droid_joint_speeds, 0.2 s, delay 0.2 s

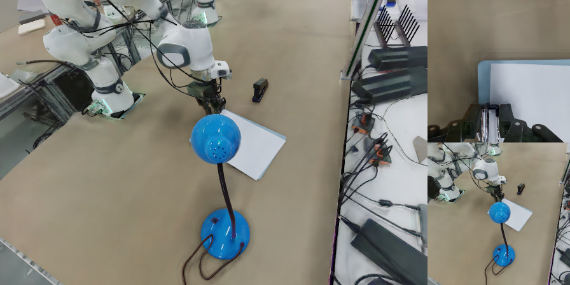R joints -25 16 26 -139 -20 155 -59, 506 35 40, 6 -1 -100, 98 -19 6, 24. Camera 851 -542 648, -35 55 -75, 90 42 -12

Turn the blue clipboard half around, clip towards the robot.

[0.02, 0.07, -0.03, 0.01, -0.10, 0.05, 0.07, 0.76]
